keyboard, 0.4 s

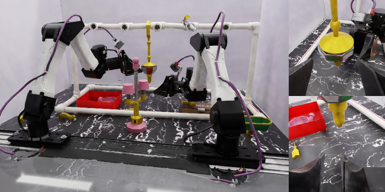R 63 305 1019, -87 -3 49, 48 12 87, 31. L -29 195 1049, 98 -13 17, 18 4 -98, 89. Camera 383, 0 31 95, 100 0 0

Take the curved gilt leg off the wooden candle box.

R> d10 f1 s4 k1 e1
